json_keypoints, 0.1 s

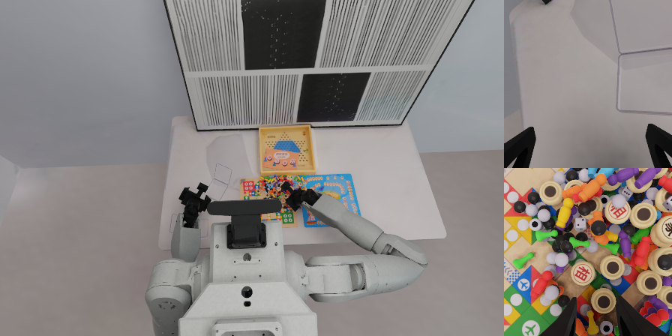R 430 -209 39, 31 33 -89, 71 -71 -1, 33. L 451 245 140, 78 -2 -63, -35 -85 -40, 89. Camera -81 -17 1420, 46 -1 -89, -4 -100 -2
{"right": {"points": [392.1, -248.2, 146.3, 411.1, -190.1, 39.8, 448.4, -227.4, 39.1]}, "left": {"points": [357.8, 247.4, 215.5, 432.2, 198.9, 117.9, 470.1, 291.5, 162.3]}}

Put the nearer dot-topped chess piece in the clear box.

{"right": {"points": [393.6, -249.6, 147.3, 411.8, -192.4, 40.0, 449.3, -229.9, 39.5]}, "left": {"points": [358.8, 249.4, 216.5, 433.3, 201.0, 119.0, 471.1, 293.4, 163.2]}}
